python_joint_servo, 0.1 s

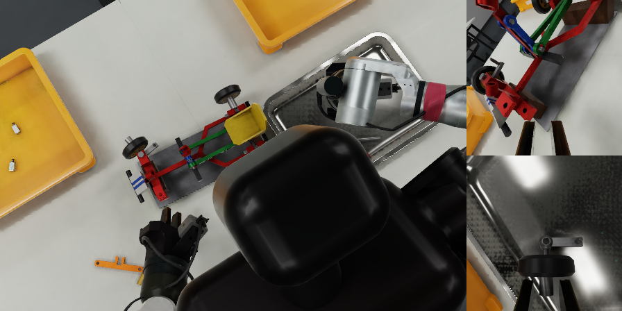R joints -20 -58 31 -112 -27 72 78, 285 -323 53, 24 -15 -96, -84 46 -28, 26. L joints -8 56 -58 -117 -60 32 39, 234 124 84, 72 -45 -53, -70 -47 -54, 16. Camera 89 63 1285, 15 -9 -98, -53 -85 0
right.servo_j([-0.341, -1.008, 0.549, -1.961, -0.463, 1.251, 1.362])
right.gripper.move(0.026)
left.servo_j([-0.146, 0.972, -1.015, -2.050, -1.055, 0.562, 0.680])
left.gripper.move(0.016)

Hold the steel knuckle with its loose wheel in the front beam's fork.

right.servo_j([-0.345, -0.998, 0.556, -1.939, -0.456, 1.236, 1.355])
right.gripper.move(0.023)
left.gripper.move(0.015)
